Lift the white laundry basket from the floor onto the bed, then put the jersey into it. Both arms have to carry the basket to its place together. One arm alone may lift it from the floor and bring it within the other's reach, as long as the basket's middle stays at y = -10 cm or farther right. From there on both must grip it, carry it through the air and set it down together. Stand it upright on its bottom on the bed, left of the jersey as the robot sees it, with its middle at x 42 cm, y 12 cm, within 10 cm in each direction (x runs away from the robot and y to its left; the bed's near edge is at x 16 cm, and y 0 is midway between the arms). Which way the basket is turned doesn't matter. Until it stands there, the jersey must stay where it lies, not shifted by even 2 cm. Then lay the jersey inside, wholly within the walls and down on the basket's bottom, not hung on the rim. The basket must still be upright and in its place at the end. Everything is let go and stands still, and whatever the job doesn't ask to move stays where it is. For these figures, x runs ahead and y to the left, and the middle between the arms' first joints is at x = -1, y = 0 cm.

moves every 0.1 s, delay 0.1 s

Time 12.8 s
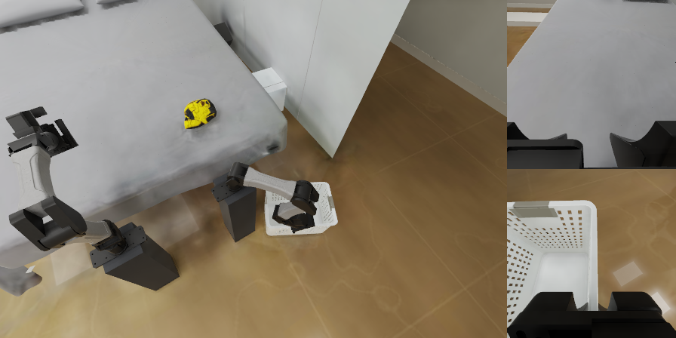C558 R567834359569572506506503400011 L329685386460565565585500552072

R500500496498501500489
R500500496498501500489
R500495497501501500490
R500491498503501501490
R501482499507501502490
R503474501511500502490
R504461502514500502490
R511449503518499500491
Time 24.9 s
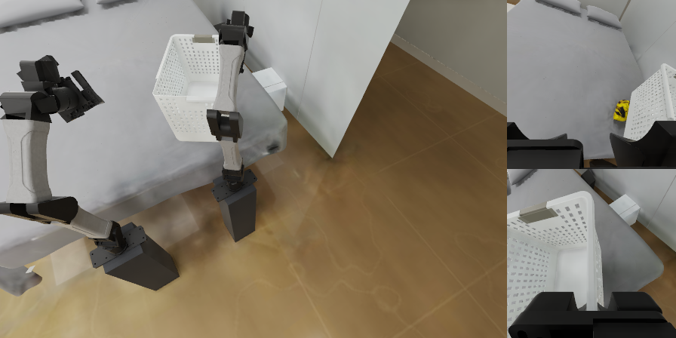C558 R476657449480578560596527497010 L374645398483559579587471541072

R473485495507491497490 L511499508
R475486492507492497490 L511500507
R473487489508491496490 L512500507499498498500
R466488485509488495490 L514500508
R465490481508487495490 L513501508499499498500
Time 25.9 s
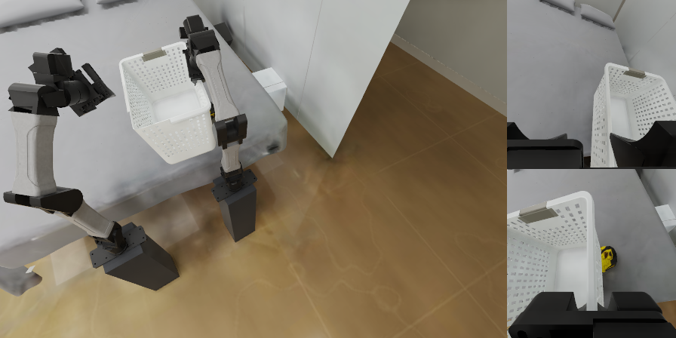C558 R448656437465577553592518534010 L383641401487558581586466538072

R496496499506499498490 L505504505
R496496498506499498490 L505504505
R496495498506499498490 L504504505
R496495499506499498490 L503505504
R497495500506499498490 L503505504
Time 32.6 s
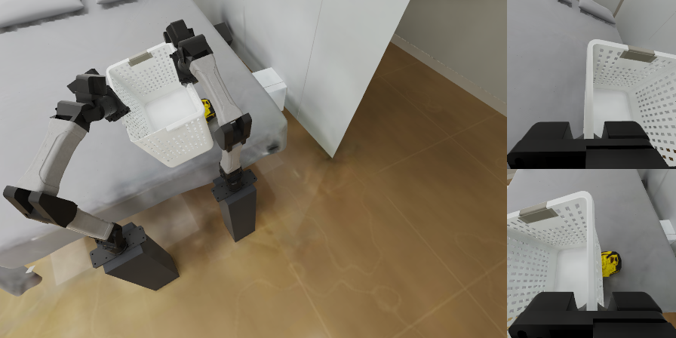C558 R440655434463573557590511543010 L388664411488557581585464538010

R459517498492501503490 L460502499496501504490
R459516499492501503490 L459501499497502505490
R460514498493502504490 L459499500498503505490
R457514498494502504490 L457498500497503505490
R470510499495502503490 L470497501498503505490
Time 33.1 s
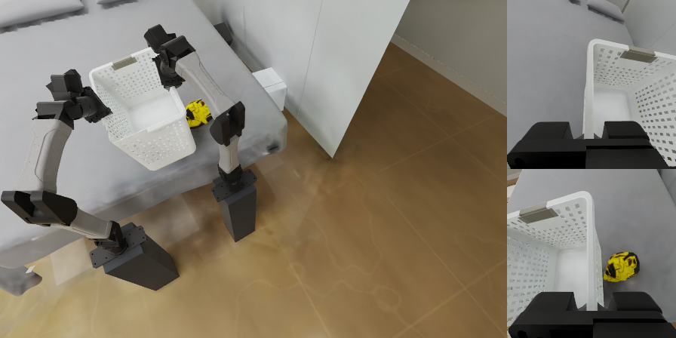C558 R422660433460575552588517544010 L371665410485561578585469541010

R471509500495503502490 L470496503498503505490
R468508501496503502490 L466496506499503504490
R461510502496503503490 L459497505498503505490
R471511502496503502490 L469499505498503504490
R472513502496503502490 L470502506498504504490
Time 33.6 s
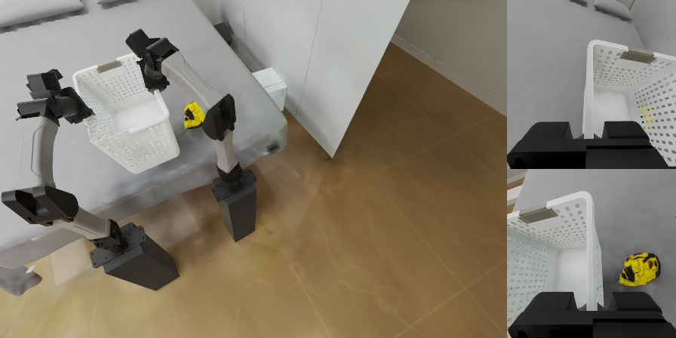C558 R408663433456576549587522543010 L356666408481563575586474544010

R470514502497503502490 L468504506498504503490
R462517503497503502490 L461505506498503504490
R471514503497503501490 L470504506499503504490
R476520503498503501490 L474511506500503503490
R476525503499503501490 L473517507501503502490
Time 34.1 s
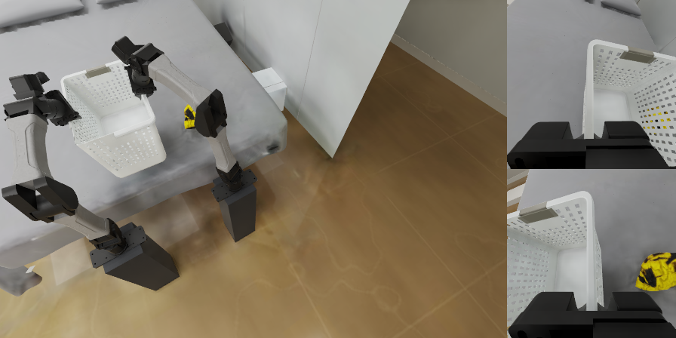C558 R395668432454576546586526543010 L344669408479565573587477545010

R473535502498503500490 L472528505499504501490
R483535498495503497490 L481529500496504500490
R486541498495503497490 L484535499496503499490
R488542500497503498490 L485537502498503500490
R490544500497503497490 L487539502497504500490
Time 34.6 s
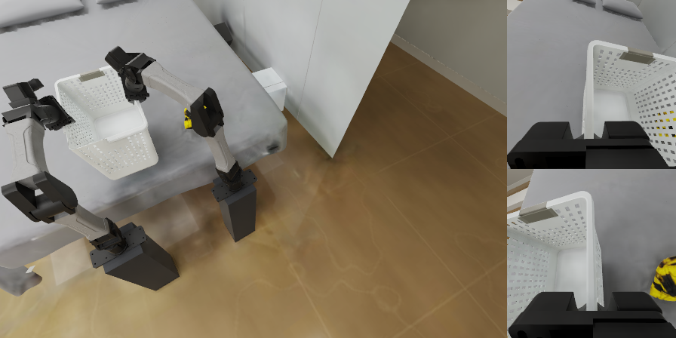C558 R385677433452574547586528543010 L334676409478563575587478544010

R495540497497503497490 L493535499497504499490
R497533499498503498490 L495528500498504500490
R499529499498502498490 L497524500499503500490
R502525499498502498490 L498520500499503500490
R503521499498502498490 L499516500499503500490
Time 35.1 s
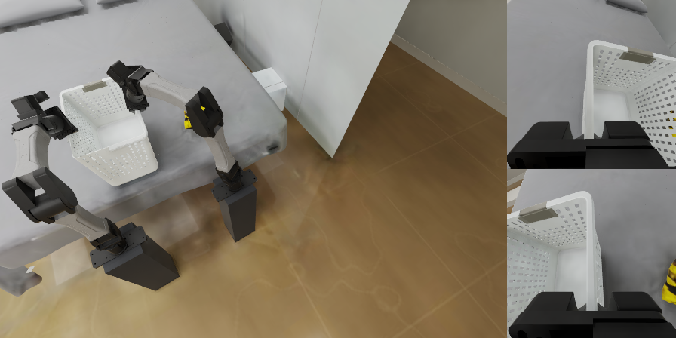C558 R382688433453576546586528542010 L331688409479564574587478544010

R503518499498502499490 L499512500499503500490
R503516500499502499490 L500510500
R504516500499503499490 L500510500500503500490
R505516499499503498490 L501511501
R505517499498503498490 L501512500
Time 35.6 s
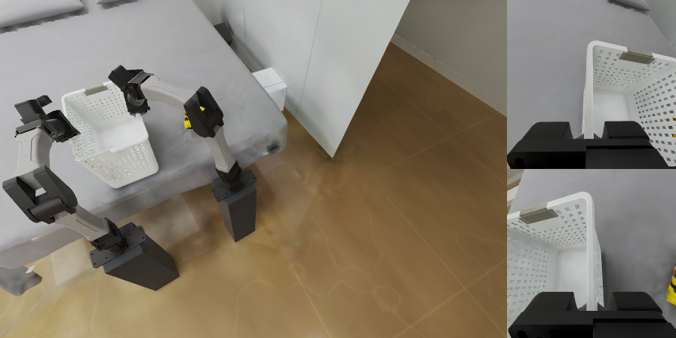C558 R381692433453575546586528542010 L330692409479564574587479544010

R506516498498502498490 L502512498498503500490
R507516497498502498490 L502511497498503499490
R507516497498502497490 L502511497497503499490
R507516497498502497490 L502511497497503499490
R507516497497502497490 L503512498497503499490
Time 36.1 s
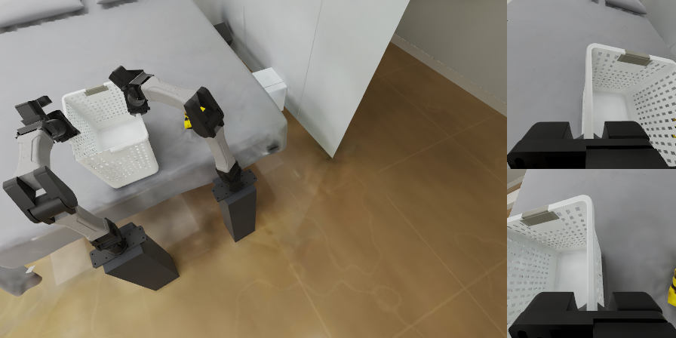C558 R380692433452574547586528542010 L329692409478563575588478543010

R507516497497502497490 L502512498497502499490
R506515497497502496490 L502512497497502499490
R506515497497501496490 L501511497497502499490
R505514497497501496490 L502511497497502499490
R505514497497501496490 L503511497497502499490
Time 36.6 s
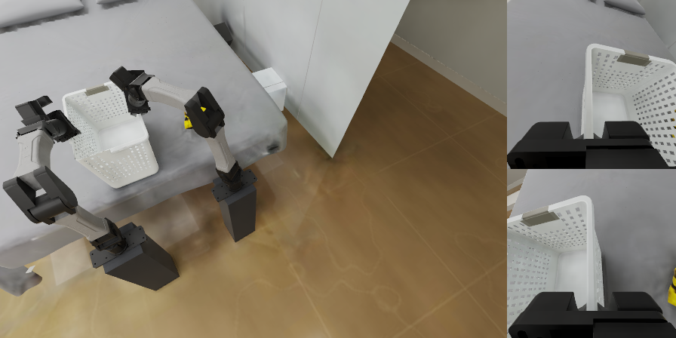C558 R381693433452574548586529542010 L330692409479562575588478542010

R505514498498501496490 L502511497496502499490
R505514498497501496490 L502511497496502499490
R504514498498501496490 L502511497497502500490
R504514498498500496490 L501511497497501500490
R504513498497500496490 L502510497497501500490
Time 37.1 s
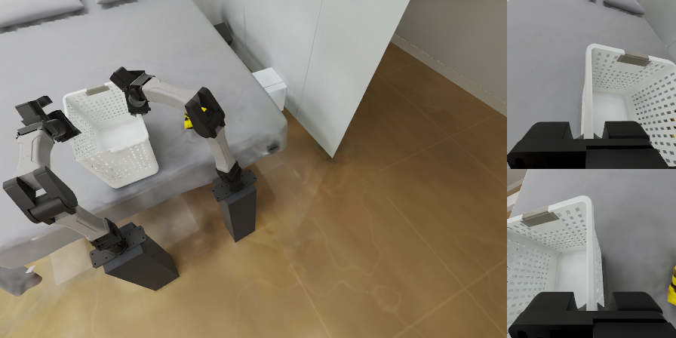C558 R381693433453574548586529541010 L330692410480562576588478542010

R503513499497500496490 L501510497496501500490
R503513499498500496490 L501510497496501500490
R503513499498500496490 L500510497496501500490
R503513499497500496490 L500510497496501500490
R503514499497500496490 L500510497496501500490
R502507499499500498490 L500505499498500500490
R500500500500500500490 L500500500500500500490
R501500500500500500540 L500500500500500500540
R501501500500500500540 L500501500500500500540
R501501500500499499534 L500500500500500500535
R502498501502497498513 L498498501500499500513
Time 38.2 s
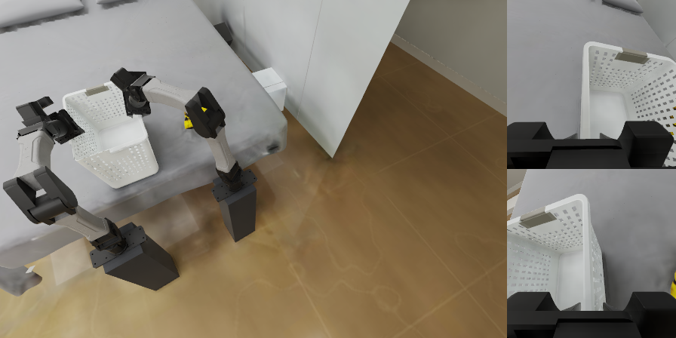C558 R381693433452574547587532538043 L331692409481562576589478541045

R502497501503497498500 L497498501
R502497502503496497500 L497498501
R502497502503497497500 L497498501
R502497502503497498500 L497498501
R501497502502498498500 L498498501
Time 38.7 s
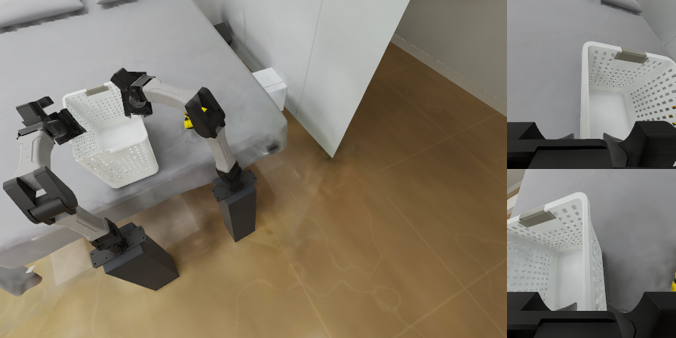C558 R381694432452574547587531539049 L331692409482562576589478540049

R504487501502499499525 L497488498500498500525
R507476500501499500525 L496478495500498500525
R510459501502500502515 L494462493502498501513
R514446501502500503500 L489445495506498504500
R523440508501505504500 L486435494509501506500
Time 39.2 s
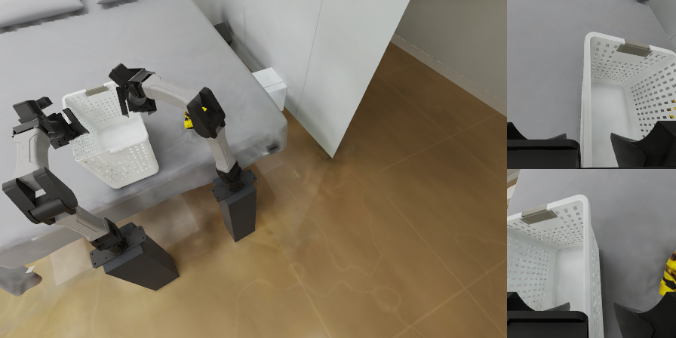C558 R384688431455577546587527541073 L332690404483569571587477543075

R531440516500510504500 L487434491510504506500
R535461527499515502500 L488445489510509507500
R532481532497519501500 L489455490511514508500
R525498527496517500500 L493466493510514508500
R523509528495519498500 L495470493510516509500
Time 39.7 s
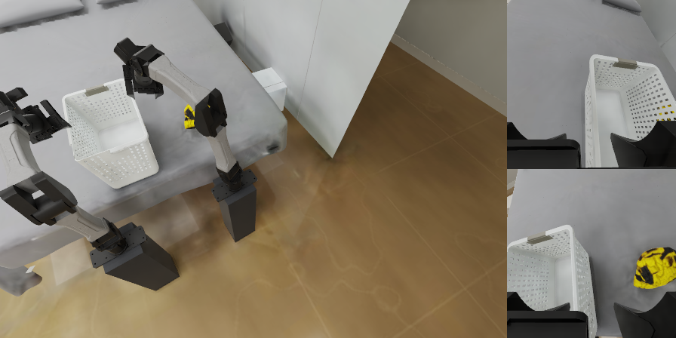C558 R398671437461577550592527530073 L326676398485565574589476539075

R524517530494520496500 L496470492511517509500
R521518529495519496500 L496471493511515509500
R520523531495520495500 L496470493512515510500
R522526530494520494500 L497470492512516511500
R520526527494519494500 L498471492511515511500
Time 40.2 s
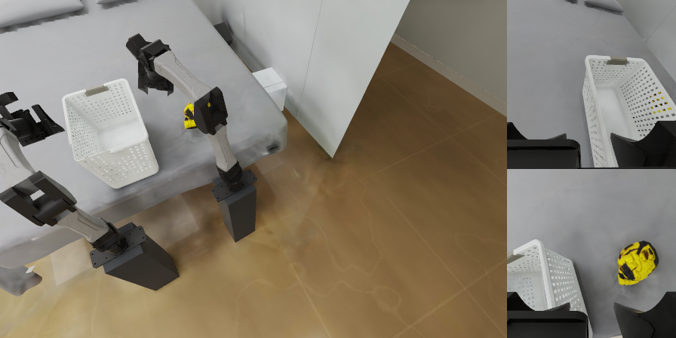C558 R407675445475582552597524509073 L324674394496561579594476524075

R521528529494519494500 L497471492512515511500
R522530529494520493500 L497471492513516512500
R522529527494519494500 L496473492512515512500
R523531528495520493500 L497475493512515512500
R524532528495520493500 L496476494513515513500
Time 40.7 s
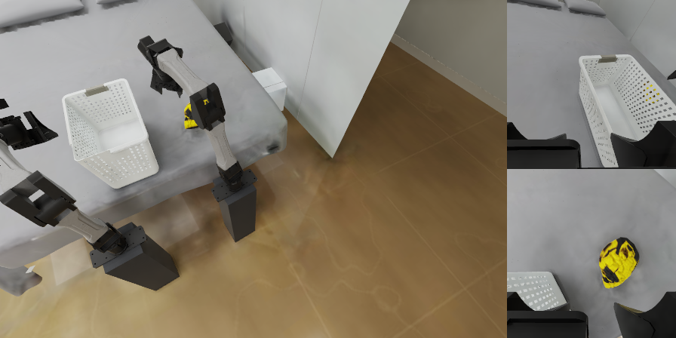C558 R416684454493587548598515487073 L322672388506555583597478508075

R524532526494519493500 L495478494512514512500
R524533525494519493500 L495481494512514512500
R522531523495517494500 L495482496512513512500
R519527521497516495500 L493484498512512512500
R517523517497514496500 L494485499510510510500
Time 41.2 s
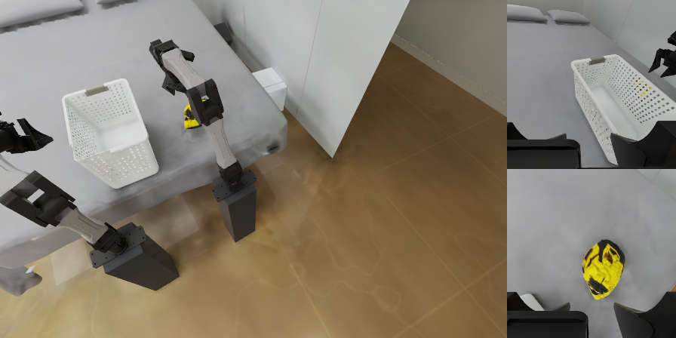C558 R424693462508590542594506468073 L321670384514548587598483493075

R515522514497512496500 L494487499510509510500
R513521512497511496500 L493487500510508510500
R512520511497509496500 L494487499509508510500
R511519510497509496500 L495489500508507508500
R511518510497508496500 L493489501508506509500
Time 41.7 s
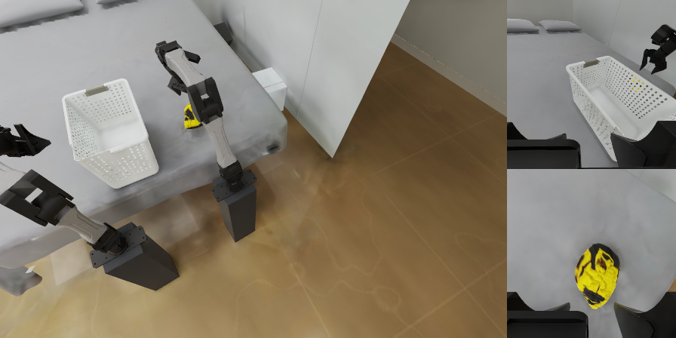C558 R428698466515591539591503459073 L321670381520542588598487484075

R511517510497508496500 L493487501508505509500
R508514509498507497500 L494488499508506509500
R506510508499506498500 L493489498509507510500
R504508507500505499500 L492488500509506510500
R504507507500504499500 L492487503508504510500
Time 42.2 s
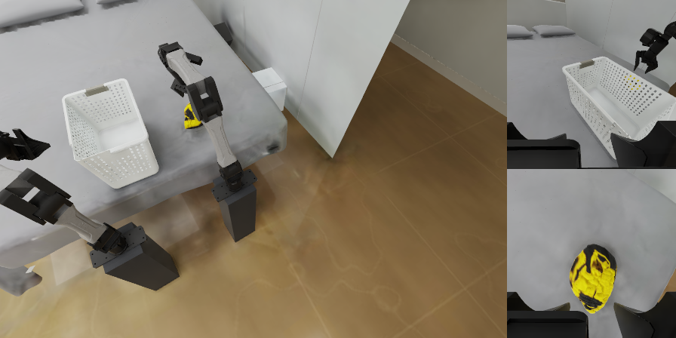C558 R430701467519592536589499455073 L320670380525538589597489478075

R504507507500504499500 L494486504506503509500
R504507507500504499500 L494487503505502508500
R503507506500504499500 L494487503504501507500
R502505504 L494488503504501507500
R500502502 L495490502503501505500
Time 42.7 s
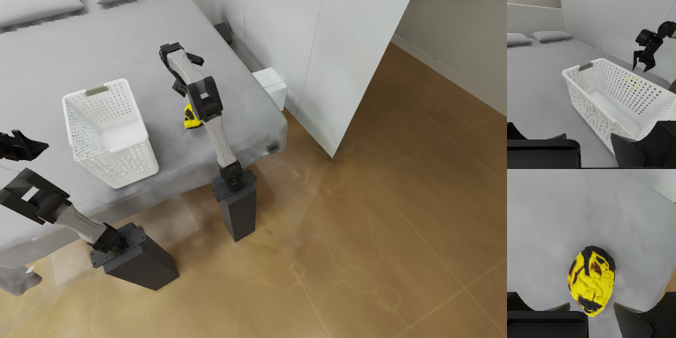C558 R431702468521591535588498452073 L320669380526536590597494475075

L496494501502500504500
L498497501
hold
hold
hold
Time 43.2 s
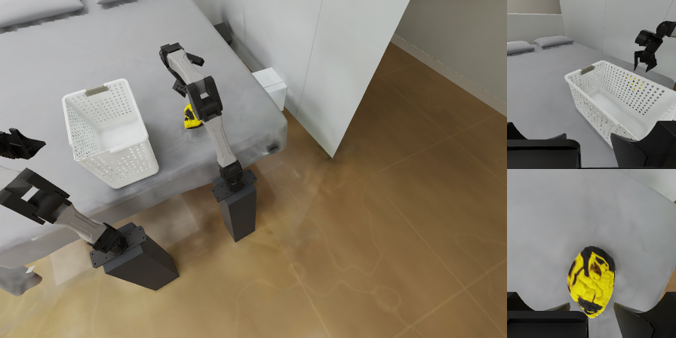C558 R431703468521591535587498451073 L318667381525535590597499474075

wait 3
L502501499
L502501499
L501501499
hold
R502510504
R504520507
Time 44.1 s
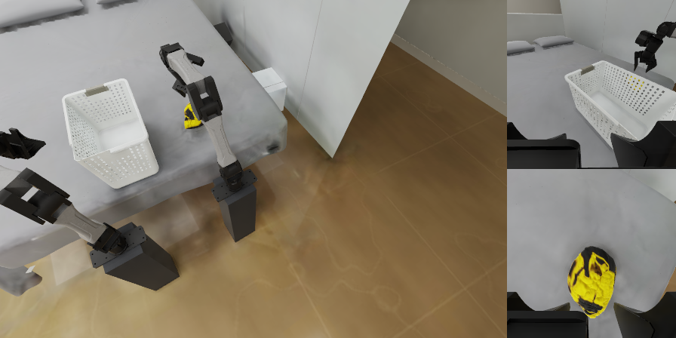C558 R431703469520591536587499451073 L318667381525535590597498474075

R508531505
R512535500495499497500
R509527498496498497500
R507523496496498498500
R506523495496498498500
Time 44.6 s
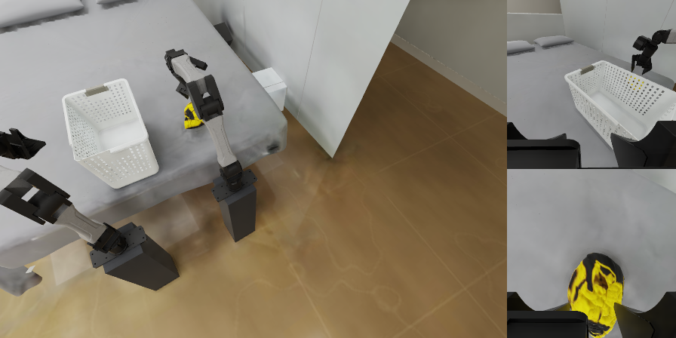C558 R432711474520590538587502450073 L318667381524535590597499474075

R506522495496498498500
R506519494496498498500
R505517494496498498500
R505517493496498498500
R505516493496498498500
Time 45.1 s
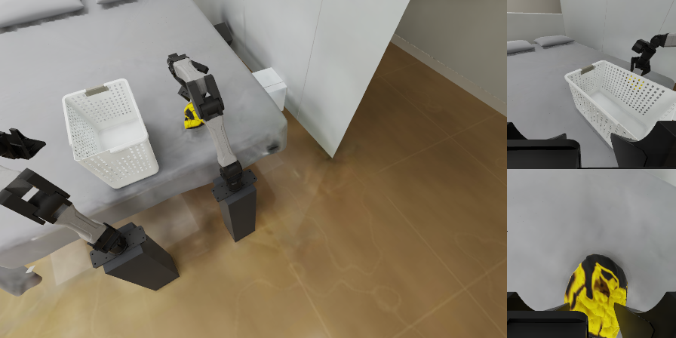C558 R433716475520590538587502450073 L318667381524535590597499475075

R505516493495498498500
R505516494495498498500
R505517494495499498500
R504517493495499498500
R504516492495498498500
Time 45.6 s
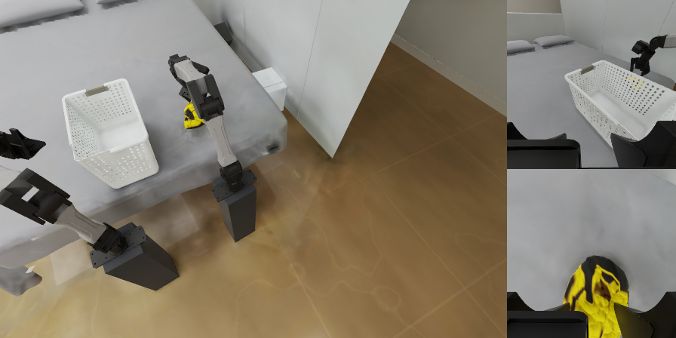C558 R433718475520590539587502450073 L318667381524535590597499475075

R504515491495498498500
R504514491495498498500
R504513491495499498500
R504513491495499498500
R504512492495499498500
